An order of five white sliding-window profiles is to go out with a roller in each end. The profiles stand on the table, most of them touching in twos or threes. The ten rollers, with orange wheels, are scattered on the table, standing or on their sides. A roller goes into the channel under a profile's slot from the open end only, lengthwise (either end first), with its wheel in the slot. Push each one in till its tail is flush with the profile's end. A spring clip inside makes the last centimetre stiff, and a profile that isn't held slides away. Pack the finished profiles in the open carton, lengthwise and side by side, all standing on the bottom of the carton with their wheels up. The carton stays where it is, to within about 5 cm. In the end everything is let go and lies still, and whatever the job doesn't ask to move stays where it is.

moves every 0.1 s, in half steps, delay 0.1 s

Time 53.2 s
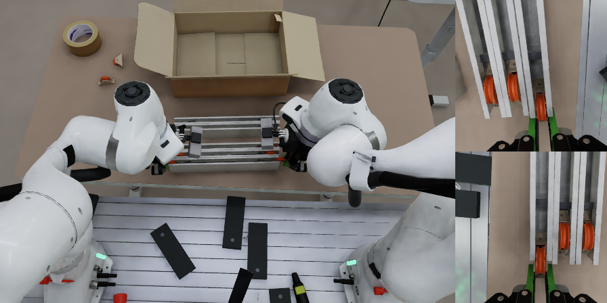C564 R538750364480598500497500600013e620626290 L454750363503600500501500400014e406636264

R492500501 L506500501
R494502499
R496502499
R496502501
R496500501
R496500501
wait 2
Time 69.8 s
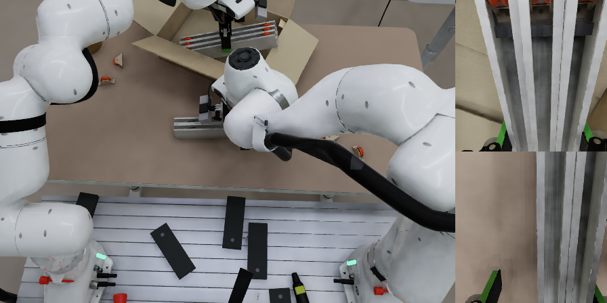C564 R510756388503600500499500600080e577627315 L498740459504600501501500400065e410660374

R498500498500500500513 L494478499
R490500496500500500522 L498478502
R498500502500500500514 L500480500
R502500502500500500505 L500484498
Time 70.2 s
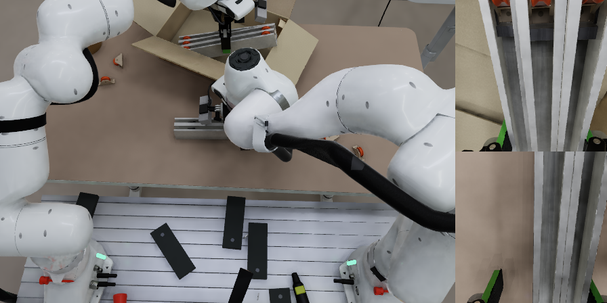C564 R509756387503600499499501600083e577627315 L497740459504600500501500400065e410660374

L500488500
L500488500
L500488500
R500500500500500500460 L500486500
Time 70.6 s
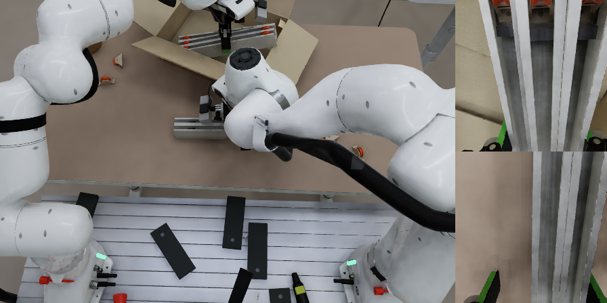C564 R510756388503600499499501600088e577627315 L497739459504600500500500400065e410660374

R498498500502502498460 L500486500
R498498498502502498460 L500474502500502500490
R500498498502500498460 L499462504500504500490
R502500498500500500460 L499454504500506500490
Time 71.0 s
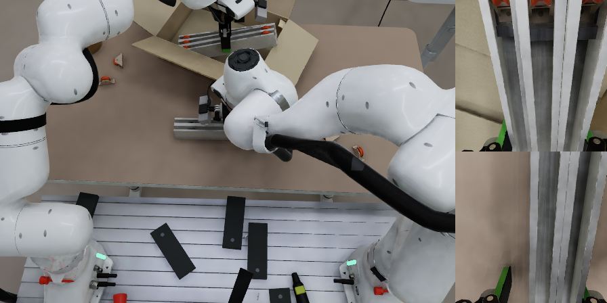C564 R509756388504600500500500600061e577627315 L497738459503600500500500400065e410660374

R503500496500500500460 L501456504500506498490
R501500482500500500460 L497464504500510498490
R501500470500500500460 L493468505500516500490
R501500460500500500460 L487472504500520500490
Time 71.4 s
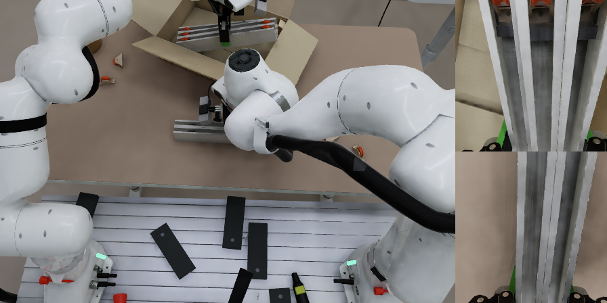C564 R509756386504600500500500600043e578627314 L497733460504600500493500400065e411660374

R500500464500500500460 L487476504500524500490
R500500465 L485480506500526498490
R500500465 L485480504500526500490
R500500476 L487480506500526498490
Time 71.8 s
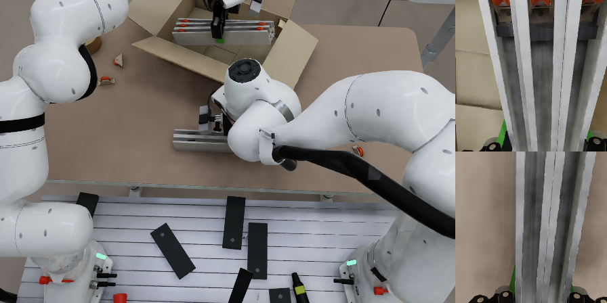C564 R509756379504600499500501600043e580626312 L494730461503600499476500403065e410660374

R500500490 L487480504500526500490
R500500500502500500519 L485480506500526498490
R500498502502500500519 L485480506500526500490
R500498502502500500519 L491482503500516498490
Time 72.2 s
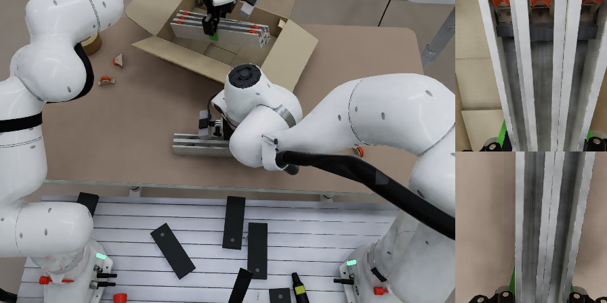C564 R509756376504600499500501600047e582625311 L491729462503600499458500409065e408660374

R500498500502500500512 L498486500
R502468500 L502488500
R500438500 L502490500
R502444498 L502488502
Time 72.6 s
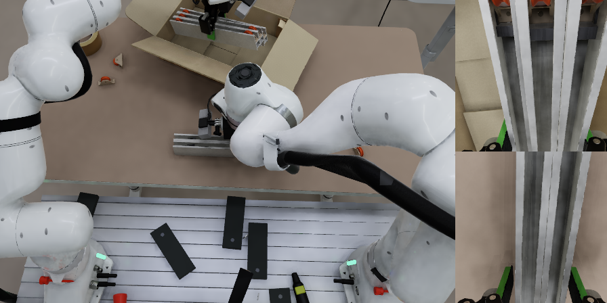C564 R509752377503600500499500600062e583625310 L490728462503600498454500411065e407659374

R500450500502502498483 L502488500
R497452504504504499483 L502488502
R497446504504502499486 L502488502
R497440506508508499500 L502488502
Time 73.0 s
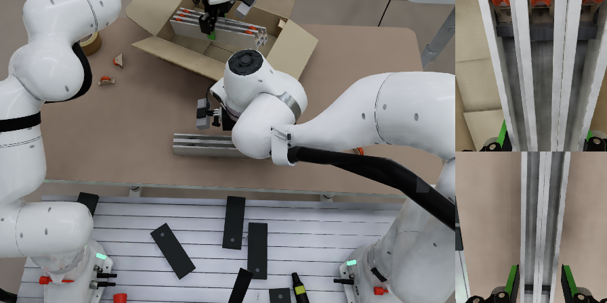C564 R509741377503600502501498600047e590624307 L490729462503600498454500411065e407660374

R492446511516512499500 L502488502
R485434514520512499500 L502488502
R492428511519514497500 L500490500
R493430515519516497500 L498494498
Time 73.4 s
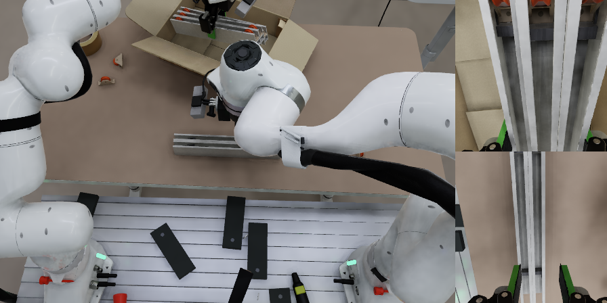C564 R507728379503599512508488599045e595623304 L491728462504600498453500411065e407660374

R489432514519514497500 L498496498
R487432518519516497500
R489434527521518495500
R489446527519514495500
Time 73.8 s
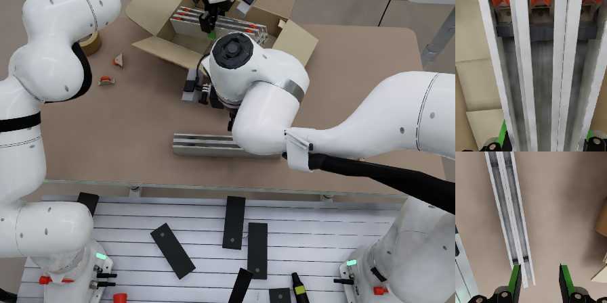C564 R504714382506597524519475595045e597623302 L491727462504600498453500412065e407659374

R486454534519514493500
R484458548523518494500
R485468542519514495500
R484482546515512494500
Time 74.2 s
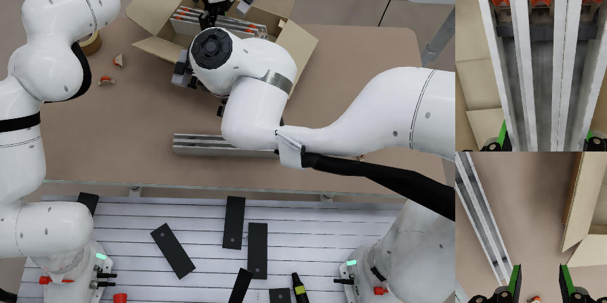C564 R501704389513592536528461588045e593623303 L490727462504600499453500412065e407659374

R488488557517514495500
R485486564519514493500
R486494548513512494500
R490494537511510496500
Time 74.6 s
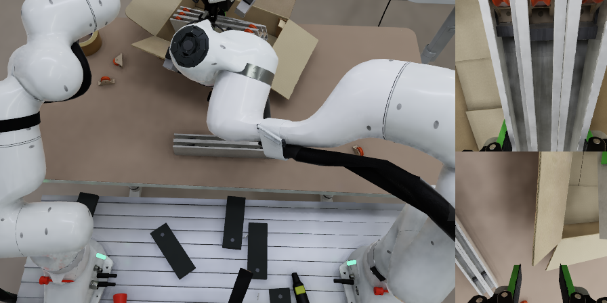C564 R499702400520587545534451580045e585624306 L490727462504600498453500412065e407659374

R492498535509506497500
R493500527509504497500
R494500521507504497500
R495498519505504497500
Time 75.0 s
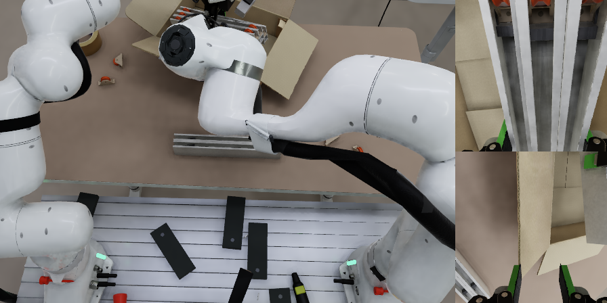C564 R497702405524584548536446576045e581625309 L490727462504600498453500412065e407659374

R495498517504504499500
R497498518504504499500
R497498518506504499500
R495500517504504499500
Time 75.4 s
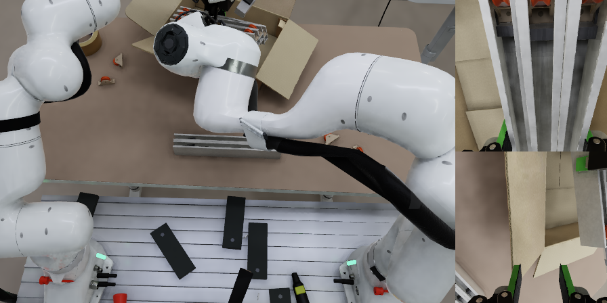C564 R497702408526583550537444574045e578626310 L490727462504600498453500412065e407659374

R496498511
R499498504
R502496502
R502498500
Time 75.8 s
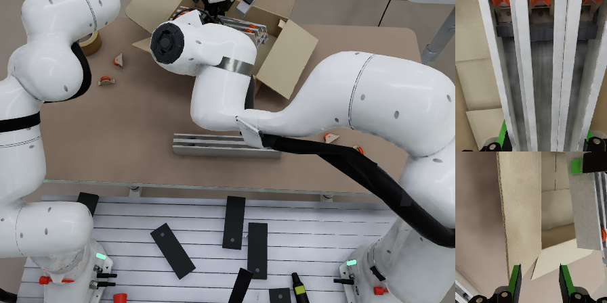C564 R496702410527582550538443573045e576627311 L490727462504600498453500412065e407659374

hold
R492516486514500492500
R485532471527500486500
R478546460533498483500
R485540469531500487500
R500530500524500490500
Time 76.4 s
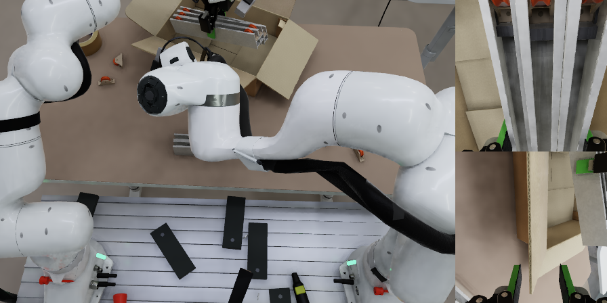C564 R493709404534570563532428562045e573628310 L490727462504600498453500412064e407659374

R505532517517500493500
R511530528509500497500
R513522533
R515518531
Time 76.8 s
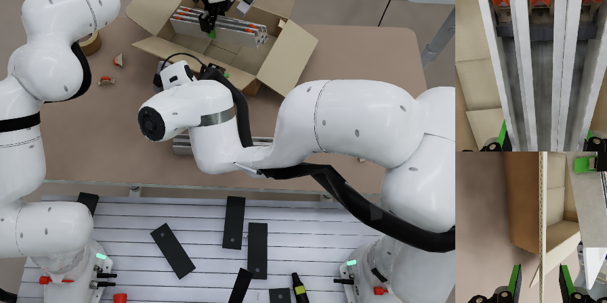C564 R495716407537562569528421555045e569629311 L490727462504600498453500412064e407659374

R513520531
R507514517502498500460
R501504508502500500460
R498496500502500500460
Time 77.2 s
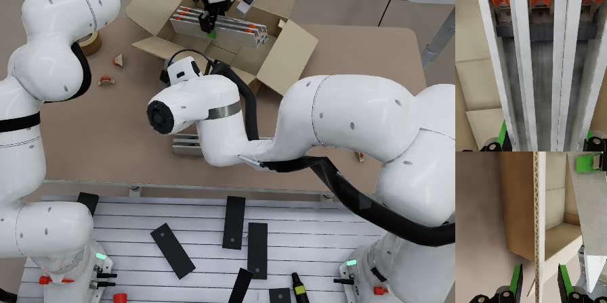C564 R497719412537562570528421555037e569629313 L490727462504600498453500412064e407659374

R498498500500500500468
R498500502500500500478
R498500502500500500487
R508498499498496502500 L503500496498494502490
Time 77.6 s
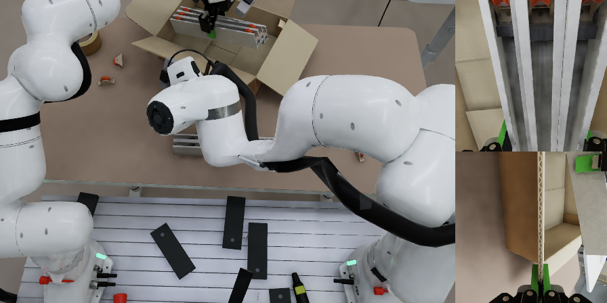C564 R497718411537561570528421555005e570629313 L490727462504600498453500412064e407659374

R517496495495492503500 L505500493498490502490
R528494493491488505500 L508500489500488502490
R534492494491486507496 L509502485500486500490
R536490494489484506496 L505502483500482500490
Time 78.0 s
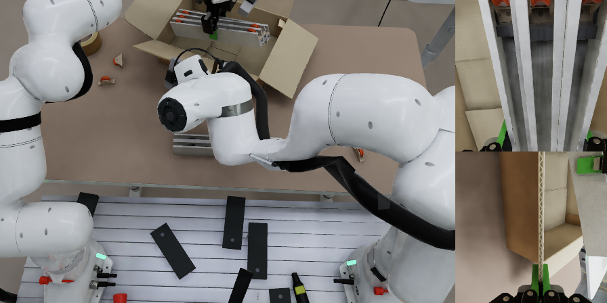C564 R501717411532565569526424559004e575627311 L491727460503600498460499408064e408659374

R540490493489482506496 L505500481500482500490
R541490495487482506496 L508500479502480500490
R541490497487482506496 L512502478502480500490
R543488499485480506496 L512502478502480500490
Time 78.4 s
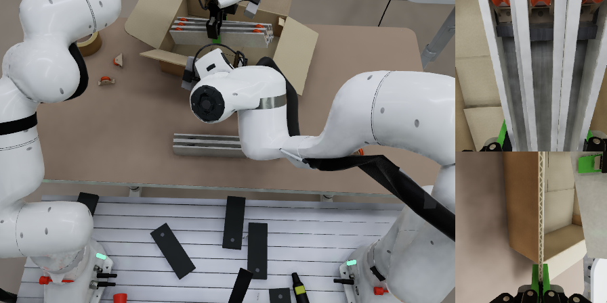C564 R509716410521572566521430569004e588624306 L493727456503600498473499404064e407655371

R543488499485480506496 L510502477500478500490
R542488501485480504496 L512500480500478498490
R540490503485480504496 L512502480500478500490
R536490504487482504496 L513502482502480500490
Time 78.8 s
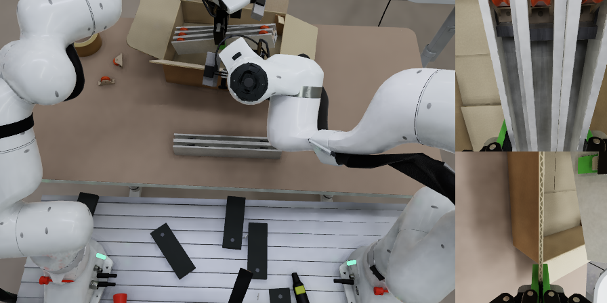C564 R518713410511579560513439578004e599623302 L495727451503600498488499401064e406652369

R532492503487484504496 L513502484502484500490
R520494503492490501496 L510500491502490498490
R514496502494492501496 L505500495500490500490
R512496502496492501496 L505502495500490500490
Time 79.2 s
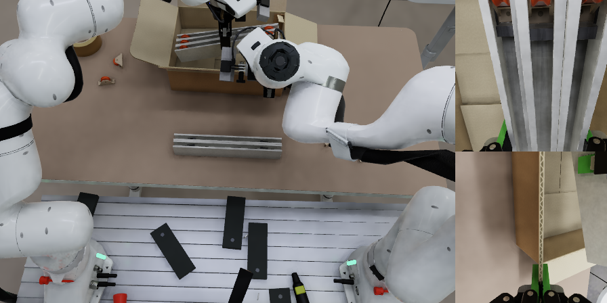C564 R524712411505584555506445583004e606623300 L497727448503600500498500400064e407650367

R514494502494492501496 L507500493500492500490
R512496502496494501496 L507500495500494500490
R508496503496494501496 L505500497500494500490
R510496504496492501496 L505502497500492500490
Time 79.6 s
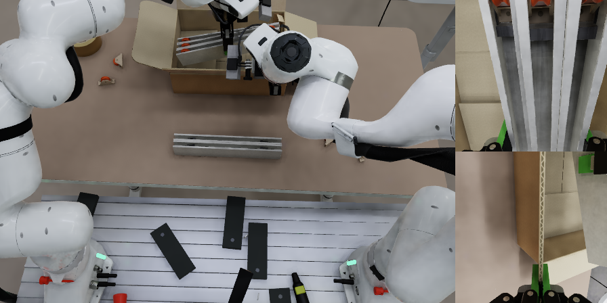C564 R527712411502585552502448585004e608623300 L498727447503600499503499400064e407650367

R511494504494492501496 L507500495502492500490
R506496501 L504500499
hold
R496498499
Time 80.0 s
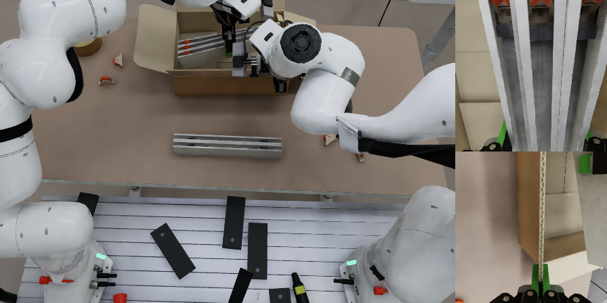C564 R529711412500587549499451587004e610624300 L499727446503600500508500400064e407649366

hold
hold
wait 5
L502504500500500502490
L502512500499500506490
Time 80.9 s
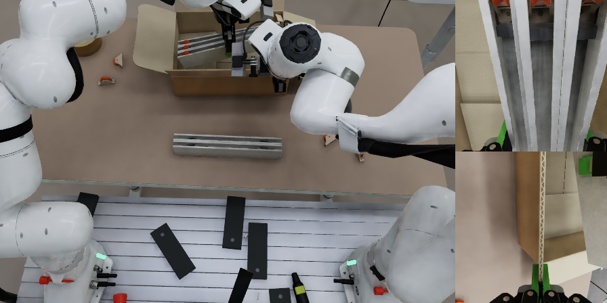C564 R529711412500587549499451587004e610624300 L499727446503600500508500400064e408649366

L502516502499500508490
L501514504499500508490
L499512504499500508490
L499512504499500508490
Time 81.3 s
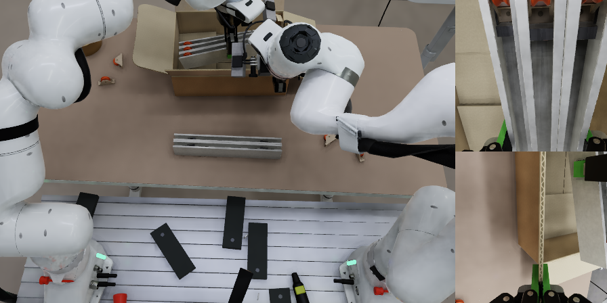C564 R529711412500587549499451587004e610624300 L500730446499600499508499400064e411652368

L502514502501500508490
L501514504501500508490
L500512502501500508490
L500508502
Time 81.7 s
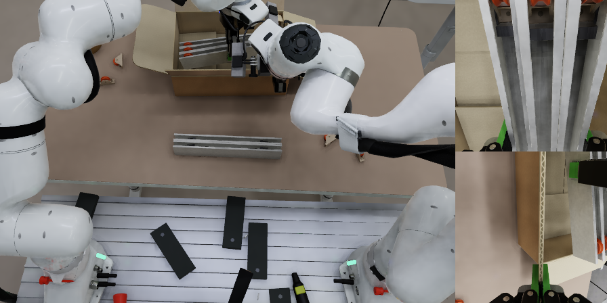C564 R529711412500587549499451587004e610624300 L500733447493600499508500400064e414655369

L498508502499500504490
L496512501499500506490
L498514500499500508490
L500516500499500508490
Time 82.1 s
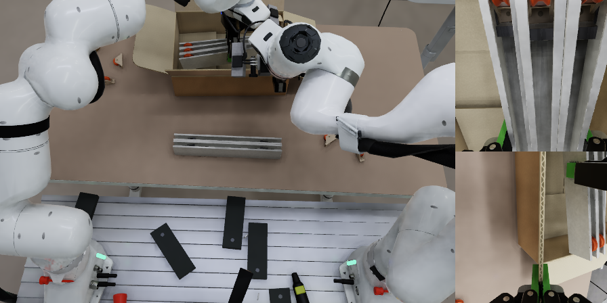C564 R529711412500587549499451587004e610624300 L500735447490600499508499400064e416656370

L498512500499500506490
L496512501501500506490
L496514501501500506490
L496514499501500508490
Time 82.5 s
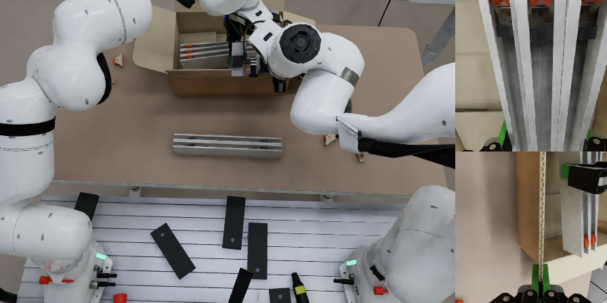C564 R529711412500587549499451587004e610624300 L500738447486599498508499400064e418659371

L498514500499500508490
L498512502499500506490
L498510502499500504490
L496512501499500504490
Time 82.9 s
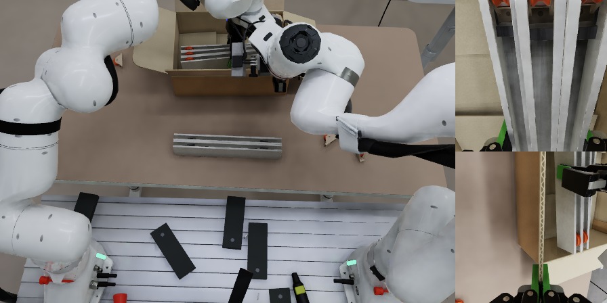C564 R529711412500587549499451587004e610624300 L500741447483598498508499400064e421661371

L496514499501500506490
L498514498
L498514500499502506490
L496512501
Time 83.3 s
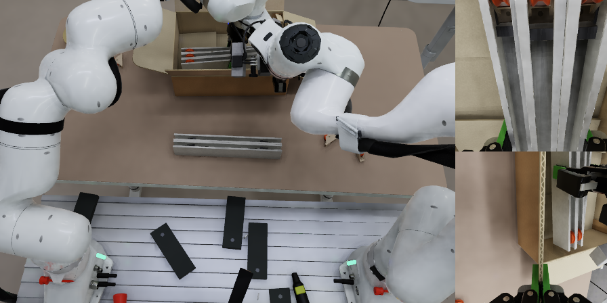C564 R529711412500587549499451587004e610624300 L500744447480598498508500400064e422663371

L496514501499500506490
L498514500
L496510499
L496512501
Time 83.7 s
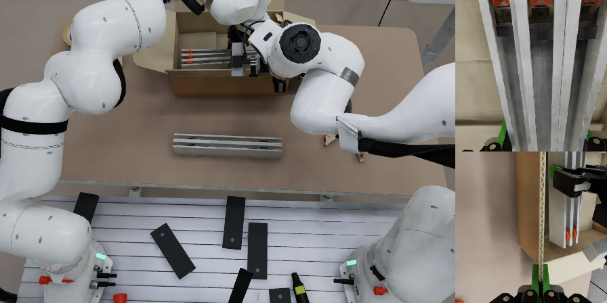C564 R529711412500587549499451587004e610624300 L500747447478597497508499400064e424665372

L496514501
L498516500
L498520500
R500496502 L498526500
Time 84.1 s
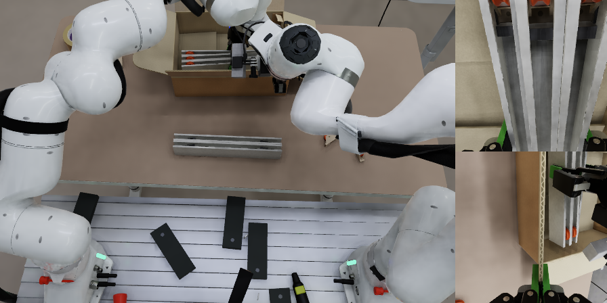C564 R529711412500587549499451587004e610624300 L500748447477597498508499400064e424665372

R500496502 L496524501
R500494502 L500500500
R500494502
R500496500
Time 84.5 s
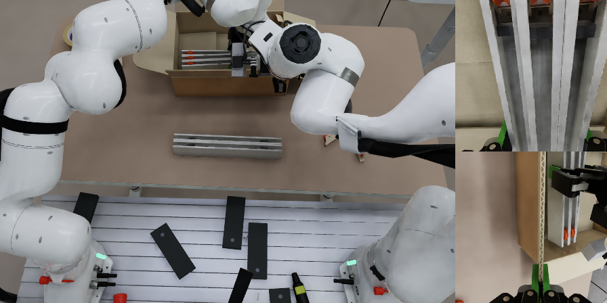C564 R529711412500587549499451587004e610624300 L500748447478597498508500400065e424665372

R499504496 L498506498
R499506496 L498506498
R498504498 L498506500
L498504500
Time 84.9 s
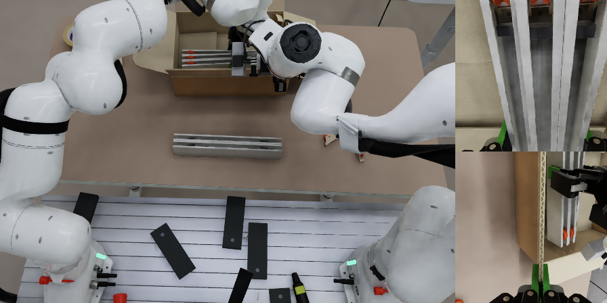C564 R529711412500587549499451587004e610624300 L500748447478597498508499400064e424665372

L498504500
R498502498500500500532 L496508499499500504490
R498504498500500500532 L496510499501500508490
R500504498500500500530 L496510499500500510490
R504508499500500500520 L498508502501500506490
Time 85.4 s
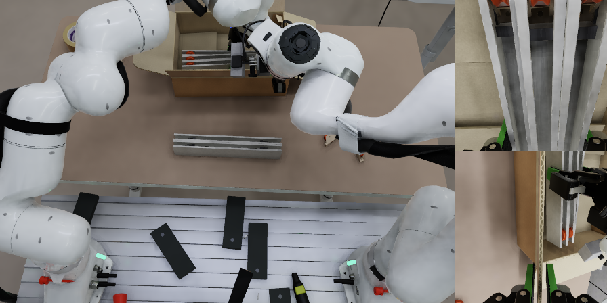C564 R528710412500587550499450587016e610624300 L500748447476597498508499400065e425666372

R522486488500500500512 L500508502500500502514
R538464478 L498508502500500500510
R556452467 L498508502500500500510
R559464463 L498506500
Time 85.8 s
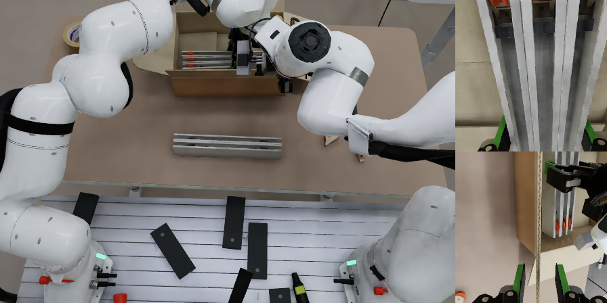C564 R533705409499587550499450587036e616625296 L500749447473596498508500400072e427667372

R539486476 L498504500
R543496475498502500500
R552504470 L500504498
R564502460498504500500 L500502498
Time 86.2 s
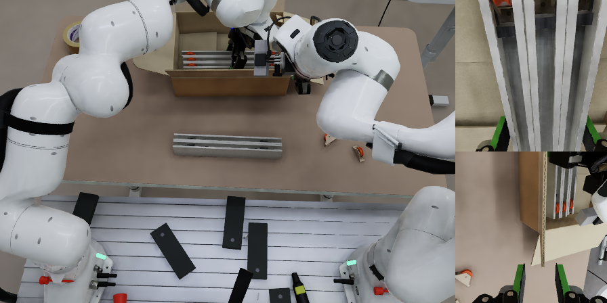C564 R540701405500587550499450587036e625628290 L500749447473596498508500400074e427668372

R558518457494514499500 L500478498499500492500
R548538457490524498500 L498454500501500484500
R523534473492516499500 L494462499500500488500
R522534475492518501500 L493462495500500488500
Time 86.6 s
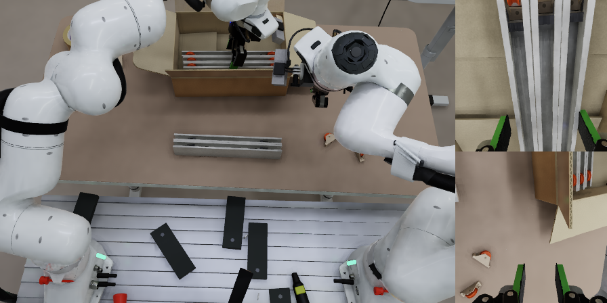C564 R553704396505589546509454588036e633632282 L500742448480598499508500400074e423663371

R530542467487528502500 L507458493501500482500
R523542470490522498500 L498454498501500484500
R516532476492518501500 L487450496500502486500
R520532477491522503500 L499456492499502484500
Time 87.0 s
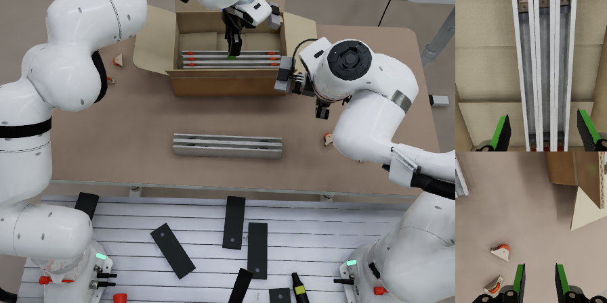C564 R557711391511591539522459588036e632632280 L500732448490600499508500400074e416656369

R527542472487524502500 L497436495501500480500
R513528482494512501500 L489456496500500490500
R517526483494514501500 L477472492499500492460
R524532478491520503500 L465474490499500492460
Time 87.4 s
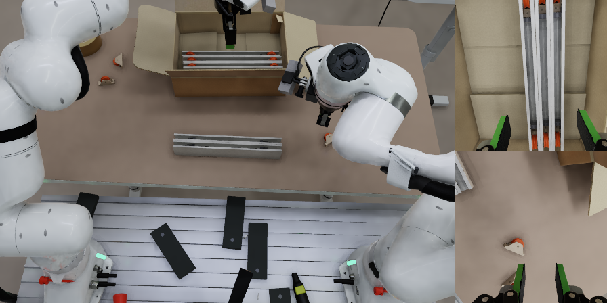C564 R561716387515593533535464587036e631632279 L499721447501600500508500400072e409649365

R531542471489524502500 L448452493502498490461e457448456
R529538474491522505500 L435464487501500494471e460446449
R531534475489524504500 L440488484499500496482
R533534473489524504500 L429498490499498494492
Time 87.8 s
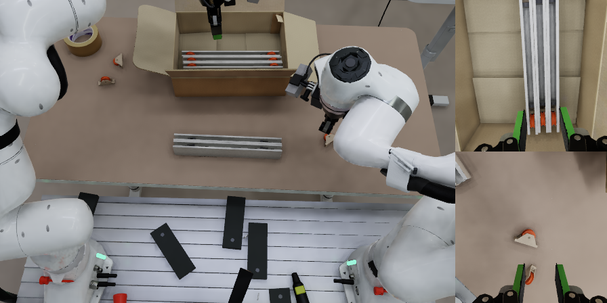C564 R566723382517595524549470582036e631632278 L489712446506600501509500400035e402641358

R533534475491522505500 L426498491499500494500
R532534477491522505500 L427502486501500496500
R536534478491522507500 L430508484501498496500
R523522486493514503500 L453508490
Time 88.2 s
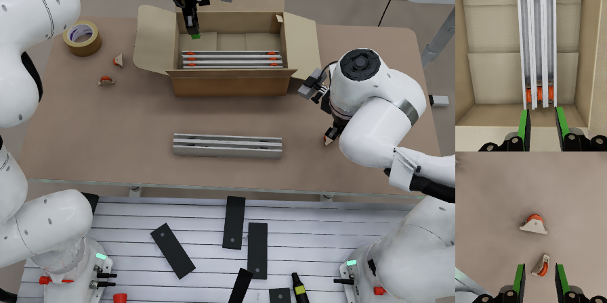C564 R572729378518597516562476575036e631633276 L476711445509600501509500400031e396634350

R523522484495514505500 L451508490501500496500
R528526480493520505500 L447508489499500496500
R539534476491524507500 L420506490499498494500
R523522486495514505500 L449506491
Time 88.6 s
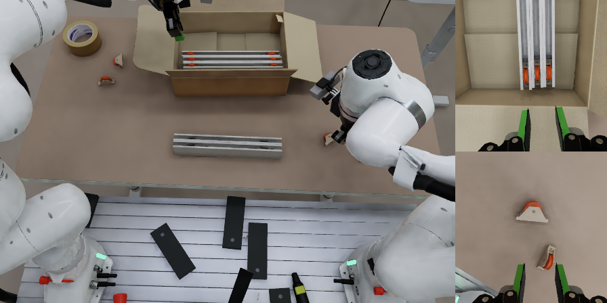C564 R579734375516598509573482566036e631634273 L463711444513599501510500400031e396629339

R521520485497514506500 L455506488
R529526483495518507500 L445508489501500496500
R541536477492522509500 L419506490
R523524486495514505500 L447508491
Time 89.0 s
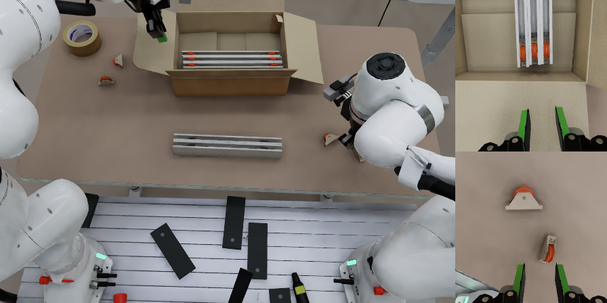C564 R585738372513599504582487556036e631635270 L451711442516599502510500400031e399626331

R516520487495514505500 L457508491500498498500
R519524485495520507500 L442506492499498494500
R529532483492524509500 L417508490499498494500
R518522489497514506500 L449508489
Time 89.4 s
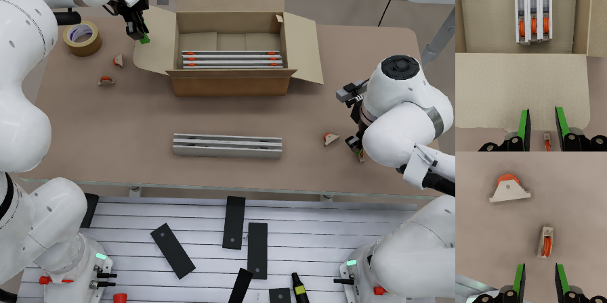C564 R590742369509600499589492545036e631635268 L439711441519598502511500401031e404625324

R505518493497514506500 L455506490500500498500
R503520494497518508500 L441506490501498496500
R507528493494522509500e502496511 L417506488499498494500e497496483
R505520495497514508500e505498509 L449508489e491498492
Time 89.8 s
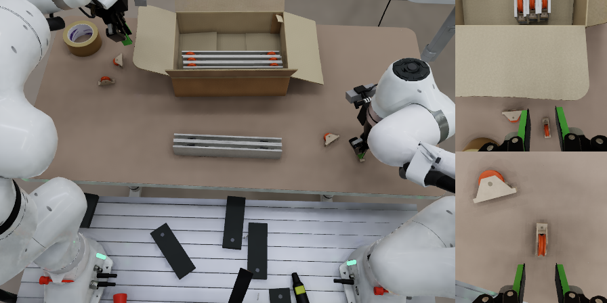C564 R591745368505600496593497535036e630635267 L430711440521598503511501401031e407624320

R499508496 L455510490498498498500
L445516491499498496500
R498504498 L425518489
R499504496 L433532489499498494500
